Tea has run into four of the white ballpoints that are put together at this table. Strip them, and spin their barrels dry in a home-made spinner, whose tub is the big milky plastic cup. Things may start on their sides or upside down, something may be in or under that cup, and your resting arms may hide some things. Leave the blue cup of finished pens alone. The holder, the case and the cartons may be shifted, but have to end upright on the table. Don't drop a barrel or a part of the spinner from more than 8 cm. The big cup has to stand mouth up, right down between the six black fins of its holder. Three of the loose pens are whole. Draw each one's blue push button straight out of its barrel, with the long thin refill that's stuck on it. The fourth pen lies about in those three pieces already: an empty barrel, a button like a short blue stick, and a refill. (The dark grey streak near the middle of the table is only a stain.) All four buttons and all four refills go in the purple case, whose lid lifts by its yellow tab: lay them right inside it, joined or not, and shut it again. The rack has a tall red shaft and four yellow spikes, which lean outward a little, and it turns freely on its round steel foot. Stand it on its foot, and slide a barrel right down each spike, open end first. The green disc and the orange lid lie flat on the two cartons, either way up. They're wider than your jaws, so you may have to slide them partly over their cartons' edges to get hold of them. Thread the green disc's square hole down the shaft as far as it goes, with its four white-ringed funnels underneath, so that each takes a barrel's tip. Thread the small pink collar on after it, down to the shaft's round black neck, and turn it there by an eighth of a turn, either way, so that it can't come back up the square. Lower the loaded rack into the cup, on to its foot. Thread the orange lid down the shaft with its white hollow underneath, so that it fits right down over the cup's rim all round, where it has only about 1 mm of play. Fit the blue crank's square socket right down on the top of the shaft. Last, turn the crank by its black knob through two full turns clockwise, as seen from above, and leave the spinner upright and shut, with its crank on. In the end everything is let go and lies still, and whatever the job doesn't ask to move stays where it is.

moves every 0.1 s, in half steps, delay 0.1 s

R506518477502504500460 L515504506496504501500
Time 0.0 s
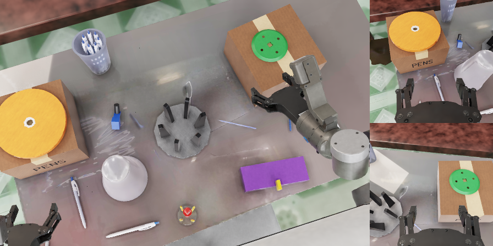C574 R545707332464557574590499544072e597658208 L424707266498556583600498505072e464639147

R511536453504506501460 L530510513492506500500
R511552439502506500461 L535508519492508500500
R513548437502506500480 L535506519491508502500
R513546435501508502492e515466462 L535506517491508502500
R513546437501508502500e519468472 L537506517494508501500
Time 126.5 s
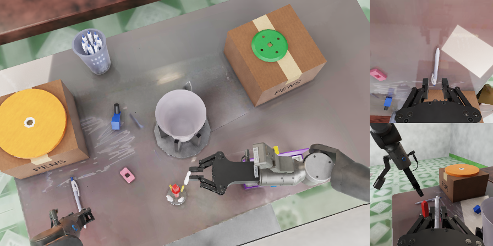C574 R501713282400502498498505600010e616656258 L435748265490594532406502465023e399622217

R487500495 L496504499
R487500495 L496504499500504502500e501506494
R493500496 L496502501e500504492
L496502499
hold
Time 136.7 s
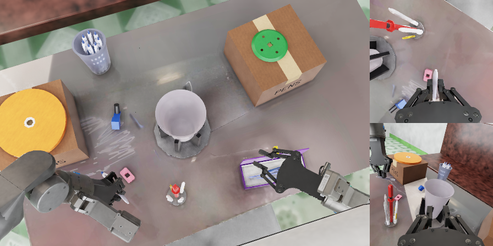C574 R535699289414514549545478587018e640629234 L465727274537593503445525420009e399622219

L537456519488480474491
L536456521488480472491
L535458519488480472491
L535460517486480472491
L536460515486482472491
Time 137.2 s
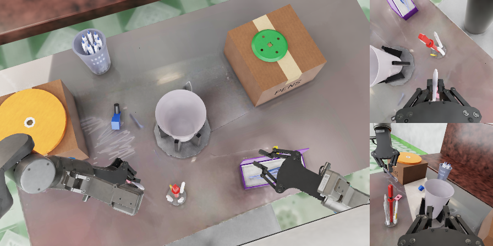C574 R535699289414514549545478587018e640629234 L475716279559581501468526409009e399622219

L533460516486482472491
L533460516486482472491e504516491
L532462514486482472491e504518491
L534462512487482470491
L532464514486482472491
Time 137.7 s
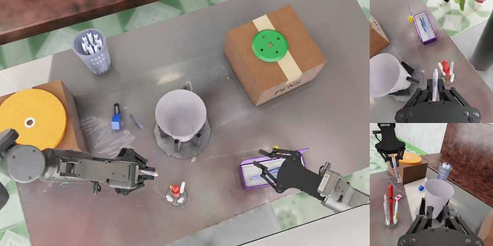C574 R535699289414514549545478587018e640629234 L484705282578563504489519402009e400624218

L532464514486482472491
L534466512487482470491
L534470512487484470491
L534474512485484470491
L532476512485484470491
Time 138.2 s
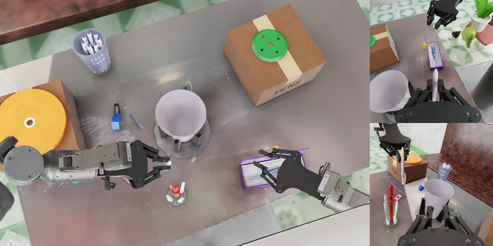C574 R535699289414514549545478587018e640629234 L493695286591540511509507401009e401628218

L532478512487484470491
L534478514487484470491
L534478514485484470491
L531478516485484470491
L531480516487484470491e521538491
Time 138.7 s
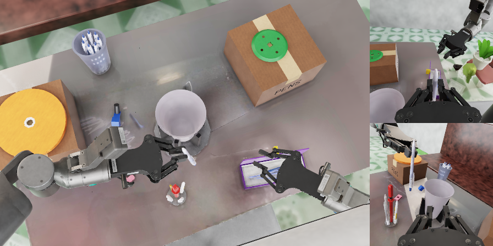C574 R535699289414514549545478587018e640629234 L502689290597516521523489403009e405634218

L531480516487484470491e525540490
L531480516485484468491
L531480516485484468491
L531480516487484470491
L531480516487484470491
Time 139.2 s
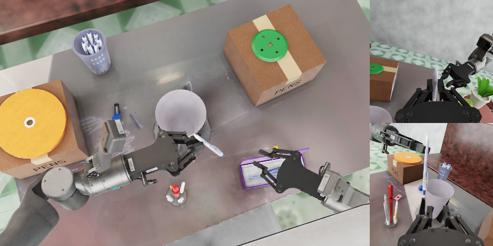C574 R535699289414514549545478587018e640629234 L509683295594492534531470410009e410643217

L529480515485484468491
L519490509490492481491
L508500502497498495491
hold
hold
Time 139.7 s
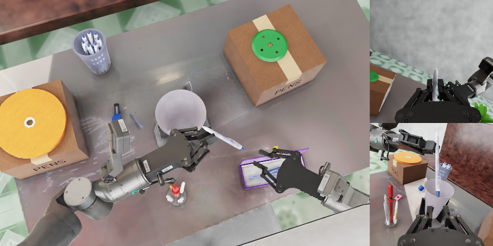C574 R535699289414514549545478587018e639630234 L514680297588480543532458415009e415648216

hold
R486502509
R475504517
R471502518
R476502513
R481504510502500500500
R486504509
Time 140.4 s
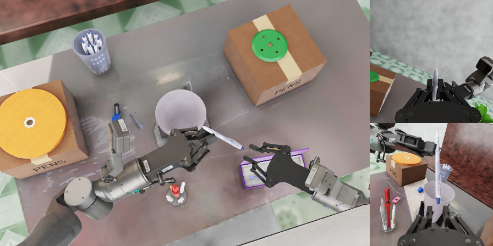C574 R530699292414514549545478586018e637633234 L514680297588480543532458415009e415648216

R486504507
R486502507
R486502507
R488502507
R493502504
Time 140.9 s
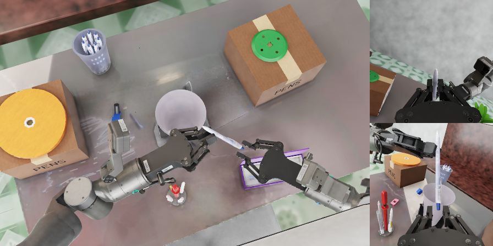C574 R527700294414514549545477586018e636636234 L514680297588480543532459415009e415648216

hold
hold
hold
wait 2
R500500500500500500481
R500500500500500500481
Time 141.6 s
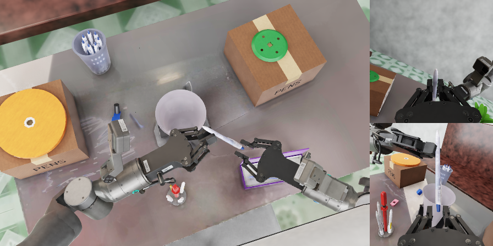C574 R526700294414514549545477586014e635637234 L514680297588480543532459415009e415648216

R500500500500500500491
hold
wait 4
R502504499 L496498499
R504506499 L494494501
R513516497 L485484503
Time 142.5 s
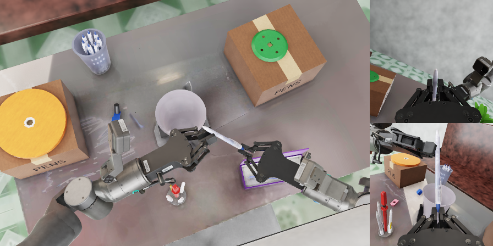C574 R526700294414514549545477586004e635637234 L514679297588480543532459415009e414648216

R519524496 L481476504
R530538493 L470464505
R539548491 L461452507
R544554490 L455448508
R543554492 L457446506
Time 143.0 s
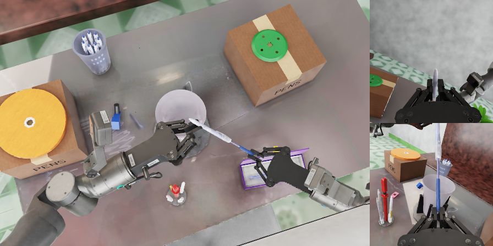C574 R533708293414513549545478586004e634638233 L507671299588480543532458415009e410643214

R543548494502496484497 L455490500506508510491
R544542496505492468497 L450530492512514519491
R545532500508492465497 L452562493512516526491
R541528500508490467497 L461568491512516528491e504506509
R542528498508490467497 L470570489510516525491e509512513
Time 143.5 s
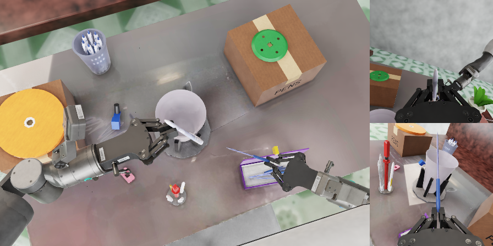C574 R544720291416529545535466587004e637635235 L496675298594490533528470409009e406638215

R543526500508490467497 L472568487509516523491
R525514500504494482497 L483542494505510514491
R525514500504494482497 L483542494505510515491
R535522498507492473497 L479558485507516520491
R527514500505494481497 L483542492505512514491
